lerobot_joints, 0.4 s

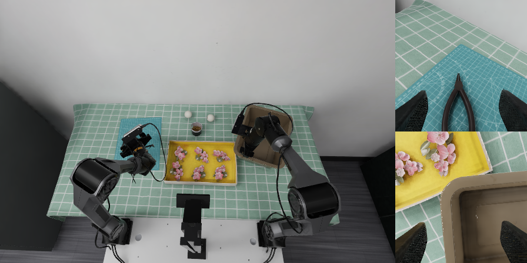R joints 15 89 -67 3 61 -55, 310 -211 157, 17 8 -98, 91 -39 13, 69. L joints -29 101 -35 -77 -53 19, 366 290 104, 74 50 -45, 61 -78 13, 68. Camera -91 -25 926, 52 2 -86, 2 -100 -1
{"right_j1.pos": 14.6, "right_j2.pos": 88.6, "right_j3.pos": -66.8, "right_j4.pos": 3.0, "right_j5.pos": 61.0, "right_j6.pos": -55.4, "right_grip.pos": 69, "left_j1.pos": -28.9, "left_j2.pos": 100.8, "left_j3.pos": -34.7, "left_j4.pos": -77.3, "left_j5.pos": -52.8, "left_j6.pos": 19.4, "left_grip.pos": 68}

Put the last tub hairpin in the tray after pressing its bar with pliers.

{"right_j1.pos": 14.5, "right_j2.pos": 88.4, "right_j3.pos": -66.7, "right_j4.pos": 3.3, "right_j5.pos": 61.9, "right_j6.pos": -55.5, "right_grip.pos": 71, "left_j1.pos": -28.9, "left_j2.pos": 100.8, "left_j3.pos": -34.7, "left_j4.pos": -77.3, "left_j5.pos": -52.8, "left_j6.pos": 19.4, "left_grip.pos": 68}
